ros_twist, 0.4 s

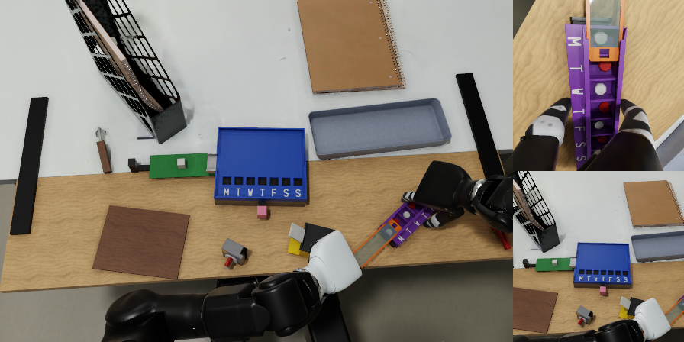R 447 -256 12, 12 11 -99, 73 66 16, 50, tips 10 34 210, 15 98 204, -3 54 137, -25 64 135, -47 75 135. L 307 -91 28, -7 -21 -97, 65 -75 12, 11, tips 9 60 193, 17 126 183, 25 88 133, 47 95 126, 69 106 120. Camera 119 51 891, 42 0 -91, -1 -100 0

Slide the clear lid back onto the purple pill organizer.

right_twist: {linear: {x: 0.000, y: 0.000, z: 0.000}, angular: {x: 0.00, y: 0.00, z: 0.00}}
right_gripper: {position: 0.036}
right_thumb: {thumb_x: 0.000, thumb_y: 0.000, thumb_z: 0.000}
right_index: {index_x: 0.000, index_y: 0.000, index_z: 0.000}
right_middle: {middle_x: 0.000, middle_y: 0.000, middle_z: 0.000}
right_ring: {ring_x: 0.000, ring_y: 0.000, ring_z: 0.000}
right_little: {little_x: 0.000, little_y: 0.000, little_z: 0.000}
left_twist: {linear: {x: 0.034, y: -0.042, z: -0.001}, angular: {x: 0.00, y: 0.00, z: 0.00}}
left_gripper: {position: 0.000}
left_thumb: {thumb_x: 0.000, thumb_y: 0.000, thumb_z: 0.000}
left_index: {index_x: 0.000, index_y: 0.000, index_z: 0.000}
left_middle: {middle_x: 0.000, middle_y: 0.000, middle_z: 0.000}
left_ring: {ring_x: 0.000, ring_y: 0.000, ring_z: 0.000}
left_little: {little_x: 0.000, little_y: 0.000, little_z: 0.000}
